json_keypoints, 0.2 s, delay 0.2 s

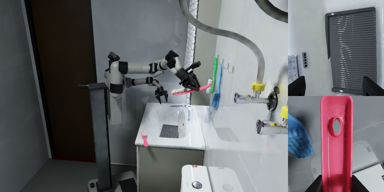R 349 -642 503, 58 -55 -60, -73 -68 -7, 26. L 465 22 161, 5 -55 -83, -76 52 -38, 54. Base. Camera -279 -1557 851, 31 88 -34, 94 -34 0
{"right": {"points": [279.7, -575.5, 575.2, 365.3, -626.5, 504.6, 332.2, -657.6, 501.6]}, "left": {"points": [459.7, 87.8, 260.7, 437.0, 41.3, 146.2, 493.7, 2.7, 174.8]}, "base": [0.0, 0.0, 0.000]}

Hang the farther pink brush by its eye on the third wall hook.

{"right": {"points": [268.3, -616.0, 648.3, 362.1, -664.1, 590.1, 351.1, -680.8, 589.6]}, "left": {"points": [459.5, 87.7, 260.7, 436.7, 41.4, 146.0, 494.0, 2.5, 174.9]}, "base": [0.0, 0.1, 0.000]}
